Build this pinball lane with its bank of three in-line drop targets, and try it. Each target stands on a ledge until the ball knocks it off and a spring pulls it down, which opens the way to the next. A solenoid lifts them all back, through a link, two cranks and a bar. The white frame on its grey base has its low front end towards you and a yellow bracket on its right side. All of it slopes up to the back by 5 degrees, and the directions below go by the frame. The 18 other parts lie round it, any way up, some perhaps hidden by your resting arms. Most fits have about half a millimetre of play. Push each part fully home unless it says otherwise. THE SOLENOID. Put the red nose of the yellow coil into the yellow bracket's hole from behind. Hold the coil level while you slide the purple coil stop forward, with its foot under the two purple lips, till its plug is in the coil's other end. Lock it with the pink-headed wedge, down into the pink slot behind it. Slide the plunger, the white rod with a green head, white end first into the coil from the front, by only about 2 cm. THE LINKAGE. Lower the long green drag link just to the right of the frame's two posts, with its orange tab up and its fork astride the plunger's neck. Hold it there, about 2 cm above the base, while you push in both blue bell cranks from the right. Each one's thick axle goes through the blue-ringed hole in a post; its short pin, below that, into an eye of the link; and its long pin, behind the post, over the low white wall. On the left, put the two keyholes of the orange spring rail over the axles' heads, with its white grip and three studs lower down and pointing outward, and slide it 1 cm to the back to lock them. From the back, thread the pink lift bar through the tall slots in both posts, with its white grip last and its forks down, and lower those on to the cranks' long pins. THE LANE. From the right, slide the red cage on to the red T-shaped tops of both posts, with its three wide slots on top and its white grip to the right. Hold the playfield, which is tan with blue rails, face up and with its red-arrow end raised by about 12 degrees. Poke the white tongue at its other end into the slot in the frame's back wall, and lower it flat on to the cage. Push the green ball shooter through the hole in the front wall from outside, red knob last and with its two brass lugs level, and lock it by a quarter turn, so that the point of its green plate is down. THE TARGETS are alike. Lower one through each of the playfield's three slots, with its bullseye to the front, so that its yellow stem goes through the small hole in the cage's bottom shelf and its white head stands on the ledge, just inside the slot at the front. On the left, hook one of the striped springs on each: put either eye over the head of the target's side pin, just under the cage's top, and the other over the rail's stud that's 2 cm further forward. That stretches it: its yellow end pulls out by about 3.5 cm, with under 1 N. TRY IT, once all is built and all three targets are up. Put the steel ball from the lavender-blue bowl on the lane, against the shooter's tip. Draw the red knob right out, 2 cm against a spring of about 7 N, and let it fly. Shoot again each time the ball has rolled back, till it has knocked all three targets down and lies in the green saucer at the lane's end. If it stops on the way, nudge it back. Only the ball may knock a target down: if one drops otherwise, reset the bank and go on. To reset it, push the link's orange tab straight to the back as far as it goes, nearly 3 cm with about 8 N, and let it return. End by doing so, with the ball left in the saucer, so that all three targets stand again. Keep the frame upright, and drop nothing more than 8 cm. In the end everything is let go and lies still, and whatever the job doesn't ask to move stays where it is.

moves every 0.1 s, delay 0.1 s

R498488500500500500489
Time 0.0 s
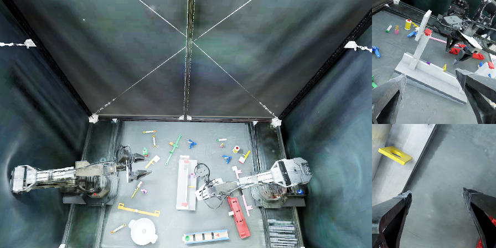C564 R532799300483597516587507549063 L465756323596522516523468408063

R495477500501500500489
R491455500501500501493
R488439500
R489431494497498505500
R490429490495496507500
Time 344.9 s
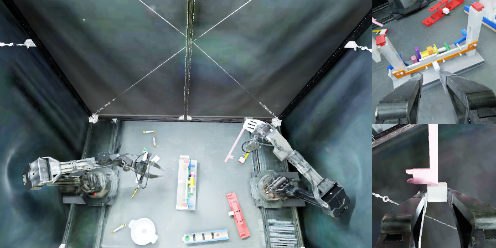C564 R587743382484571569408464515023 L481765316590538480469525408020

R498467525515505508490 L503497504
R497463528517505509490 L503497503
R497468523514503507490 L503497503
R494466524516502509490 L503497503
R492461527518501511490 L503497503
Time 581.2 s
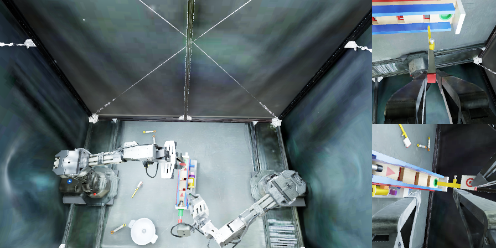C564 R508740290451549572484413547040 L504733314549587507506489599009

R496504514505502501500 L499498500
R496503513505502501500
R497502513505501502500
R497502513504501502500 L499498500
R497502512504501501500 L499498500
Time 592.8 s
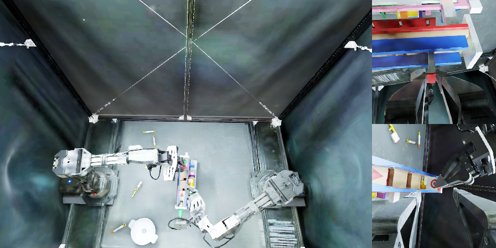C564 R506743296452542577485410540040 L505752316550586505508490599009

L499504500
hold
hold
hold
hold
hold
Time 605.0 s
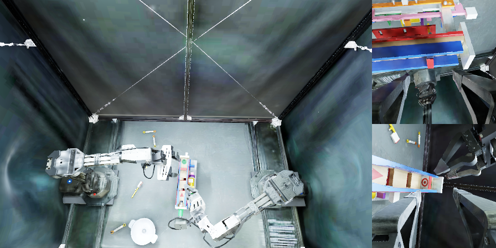C564 R506743296452542577485410540040 L498748315550587505515486598054

L478507506513515506500
L477513506513516507500
L477514507513517507500
L476514506512517507500
L477515507512517508500
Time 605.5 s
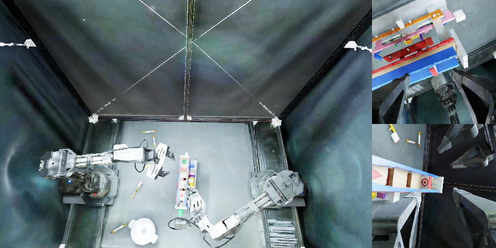C564 R506743296452542577485410540040 L489749317546588509538471588054

L477517507512517508500
L477519508513517509500
L479521510513516509500
L480522512514516509500
L482524514514516509500
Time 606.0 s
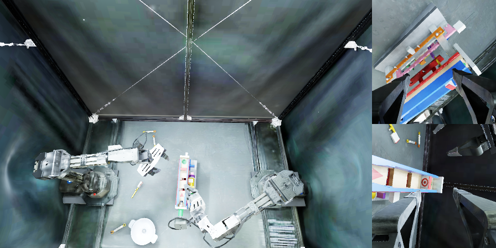C564 R506743296452542577485410540040 L478755322540590515565460565054

L483525516514516508500
L484527517515516509500
L485528518515515509500
L487529518515515509500
L487529519515515509500
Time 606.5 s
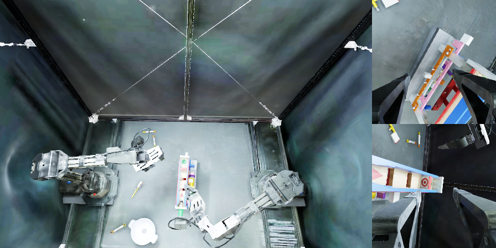C564 R506743296452542577485410540040 L472763329536590525582457537054

L488530519515516510500
L489530518515516510500
L489530517515516510500
L490532517515517510500
L490534516514517511500
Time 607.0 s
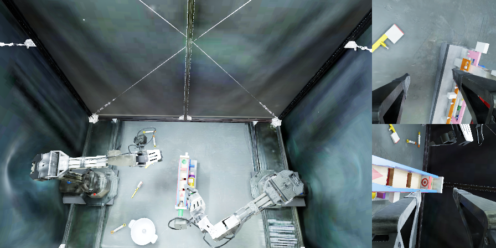C564 R506743296452542577485410540040 L468772335534587535591460510054

L491534515514518511500
L490534512513518511500
L490534510512519511500
L490533508511519511500
L489533507511519512500
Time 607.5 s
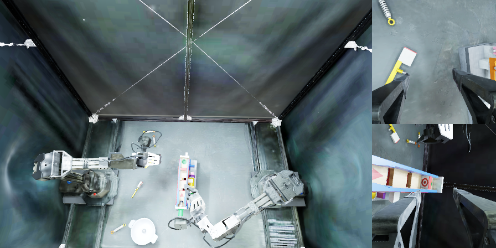C564 R506743296452542577485410540040 L465784342535583543593474475054

L488533504510520512500
L487532502509520511500
L490525501505513509500
L490523500504511508500
L490522499504511508500
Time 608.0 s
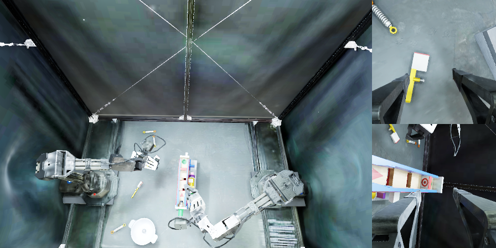C564 R506743296452542577485410540040 L462791343537582544587486452054

L490521499504511508500
L492517499503507507500
L492515499502506506500
L492516498502507506500
L491516498502507506500
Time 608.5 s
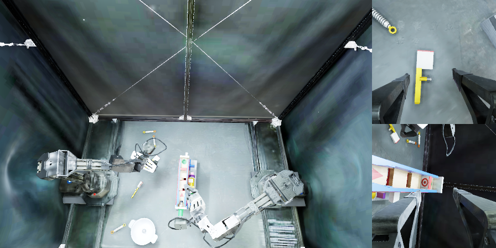C564 R506743296452542577485410540040 L461795343538582543581493442054

L492515498501505505500
L492515498501506506500
L491515498501506506500
L492514498501504505500
L493511499500502504500
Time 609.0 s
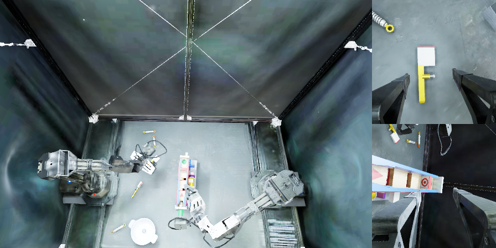C564 R506743296452542577485410540040 L460798342539582542576497435054

L494510499500501504500
L494509499500501504500
L494509499500501504500
L494509499500501503500
L494509499500501503500
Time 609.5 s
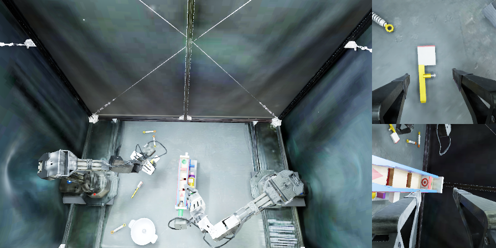C564 R506743296452542577485410540040 L460798342539582542575498434054

L494509499500500503500
L495508499500500503500
L495509499500500503500
L495509499499500503500
L495509499499501504500
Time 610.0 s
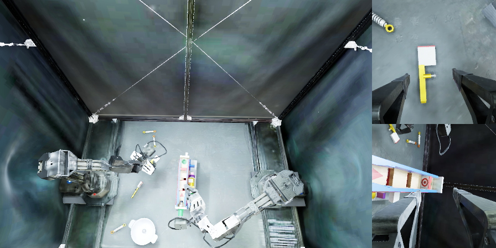C564 R506743296452542577485410540040 L460798342539582542576498434054

L494509499500500504500
L495508499500500503500
L496508499
L496508499500501503500
L496508498500501503500
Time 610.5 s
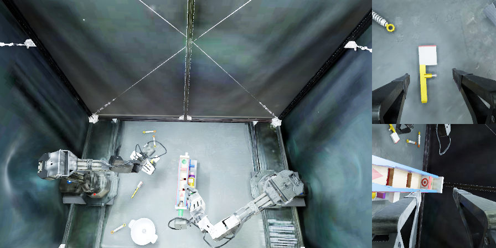C564 R506743296452542577485410540040 L459798342539582542576498435054

L496508498500501503500
L496508498500501503500
L496508498499501503500
L499516502500501503500
L502522506500500503500
L500520506500500504500
L501518505500501504500
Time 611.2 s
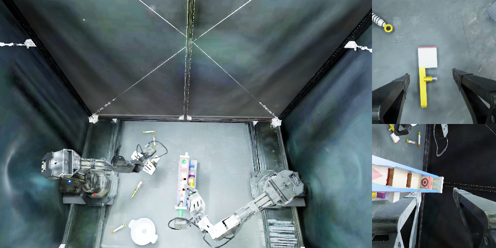C564 R506743296452542577485410540040 L460801343538582542576498435054

L502517506
L504515505
L503513505
L503512504
L503512505
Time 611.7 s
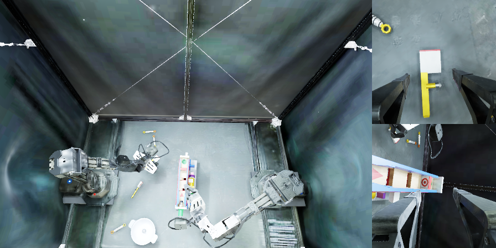C564 R506743296452542577485410540040 L461806345537583542576500434054

L503510503
L502510503
L502511503
L502510504
L501508502
